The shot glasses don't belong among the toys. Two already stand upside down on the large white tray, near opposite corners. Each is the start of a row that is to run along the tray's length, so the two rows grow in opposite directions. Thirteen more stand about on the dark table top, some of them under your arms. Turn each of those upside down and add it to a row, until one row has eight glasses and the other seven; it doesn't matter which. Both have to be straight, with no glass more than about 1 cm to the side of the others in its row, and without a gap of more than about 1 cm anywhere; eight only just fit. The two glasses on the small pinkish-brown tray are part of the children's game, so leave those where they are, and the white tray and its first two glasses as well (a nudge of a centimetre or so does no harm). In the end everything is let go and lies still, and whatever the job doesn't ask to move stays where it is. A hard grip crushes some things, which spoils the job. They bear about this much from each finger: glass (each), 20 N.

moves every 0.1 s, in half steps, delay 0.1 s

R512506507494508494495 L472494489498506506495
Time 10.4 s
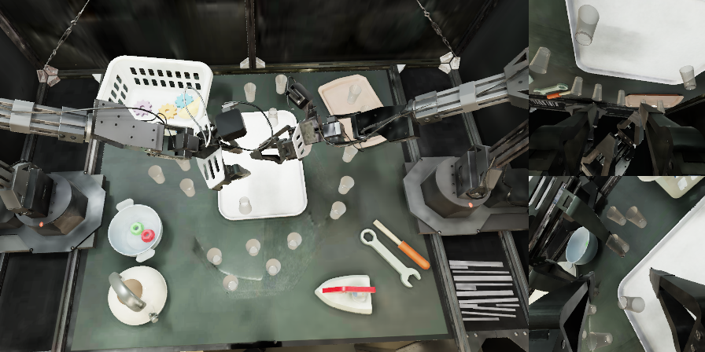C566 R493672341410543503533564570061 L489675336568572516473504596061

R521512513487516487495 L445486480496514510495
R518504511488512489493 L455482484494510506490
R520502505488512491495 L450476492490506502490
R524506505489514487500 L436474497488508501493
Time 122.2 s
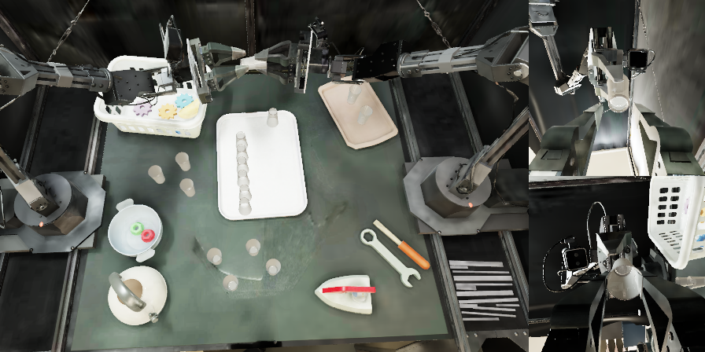C566 R493651385401503515503600498032 L490647384597483517483499598046

R492478498506498506500 L502496508
R494484498 L502498504
R496492498
R498496500
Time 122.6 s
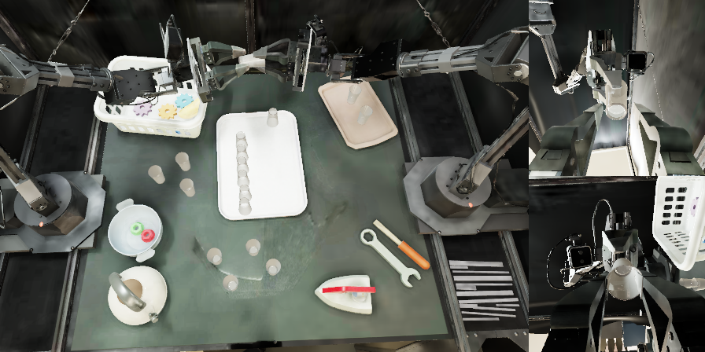C566 R492649385401500514500600500032 L490647385597482518482499598046

R498496500
hold
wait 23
L500500500500500500495
L498500502500500500495
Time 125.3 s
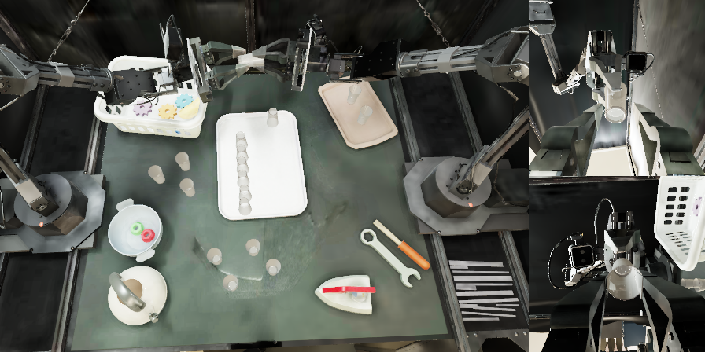C566 R492648385401500514500600501032 L490647385597482518482499598044

L500500500500500500490
L500500500500500500490
L498502502500500502490
L498500502500500500490
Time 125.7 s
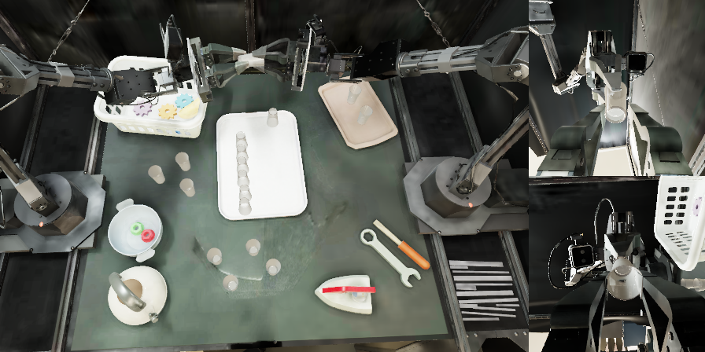C566 R492648385401500514500600501032 L490647385597482518482499598030

L498498502500500500490
L500498500498500500490
L500498500498500500490
L500496502500500500495
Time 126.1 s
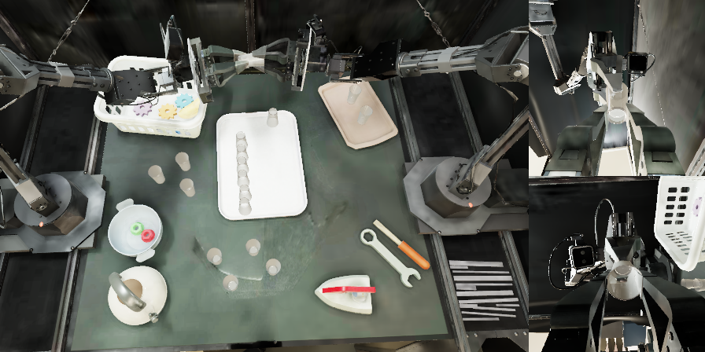C566 R492648385401500514500600501032 L490647384597483517482499598025

L500498500500500500495
L500498500500500500495
L498500502500500500505
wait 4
R502498500502500498515
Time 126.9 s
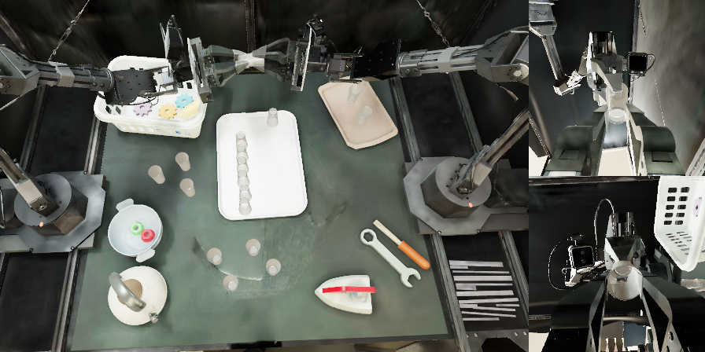C566 R492648385401500514500600501032 L490647384597483517483499598025

R502500502504500498515
R504498502514502499509 L474498497494496504500
R506498502522502501500 L450500494490492508500
R510496502530504501500 L444500494481490515500
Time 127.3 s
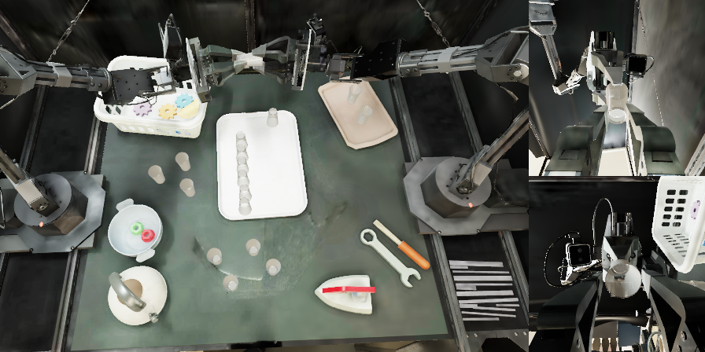C566 R492648385401500514501600509045 L487646384597485519481502598025

R514500503536504500500 L452506494473490523500
R518506503540504498500 L452510492471494529500
R518504501540504498500 L446512494473498531500
R522504503540506498500 L436514497475502533500
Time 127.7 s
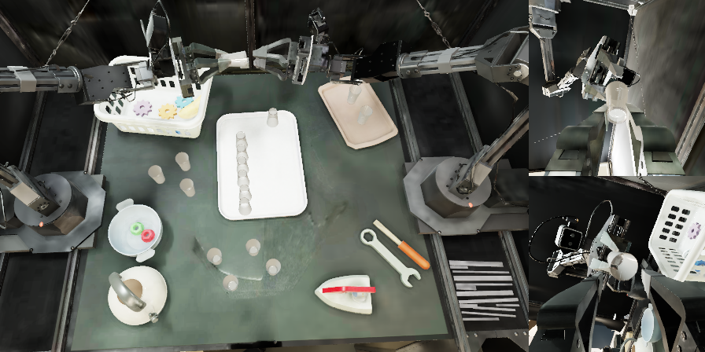C566 R493648385401496514501594535045 L478646383597502524476517596025

R524504507540506500500 L430516497474502537500
R526502509540506500500 L430514497478500537500
R524504509540506498500 L434510497482496537500
R524508507538506498500 L446510500484490537500
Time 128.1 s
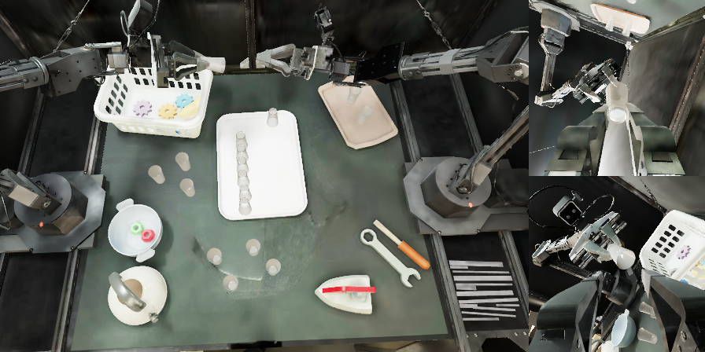C566 R495647385401493515503580560045 L466648382594527521471531591025

R526506507540506500500 L454512502486486535500
R528504507540506500500 L468520501488482536500
R528506507538506498500 L476524503489478534500
R530510505538506498500 L492526500491476530500
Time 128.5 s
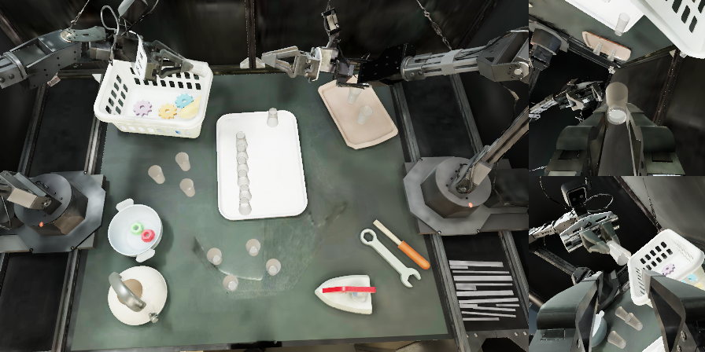C566 R498647385402489514504561579045 L459651382583549526453536581025

R530508501540506498500 L502530498493476528500
R530506501540504498500 L510530498495476524500
R530506501538504498500 L514530501497478522500
R528506501540506498500 L520532503497480522500
